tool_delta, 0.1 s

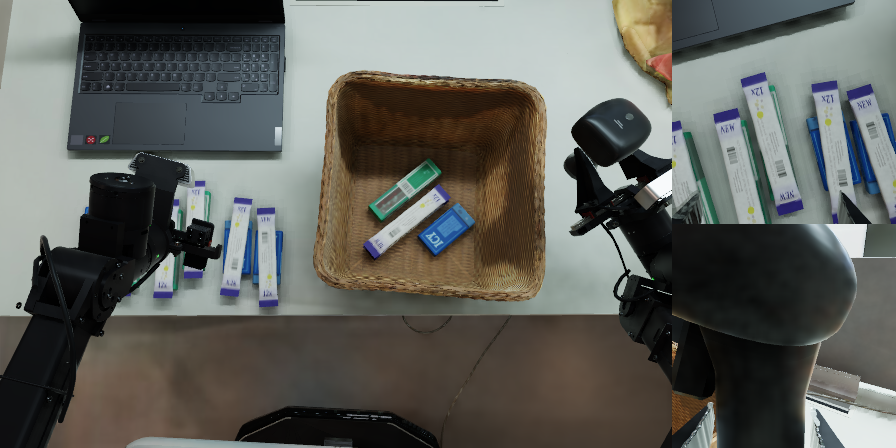R 335 689 263, -52 -17 84, 85 0 53, 46. L -217 747 177, 8 88 47, 97 5 -25, 67. Camera 914, 0 97 23, 100 0 0

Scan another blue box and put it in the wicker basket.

R500500500500500500454 L474441521502503493501
